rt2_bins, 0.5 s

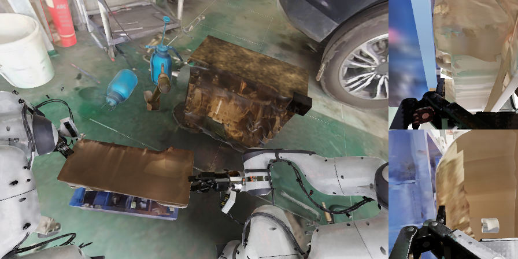R 271 -97 167, 0 100 -1, 7 1 100, 88. L 394 353 163, -64 -76 5, 7 1 100, 87. Camera 3 0 920, 58 -16 -80, -9 -99 14

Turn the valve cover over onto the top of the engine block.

0 128 133 126 128 128 128 0 123 122 129 128 128 128 0
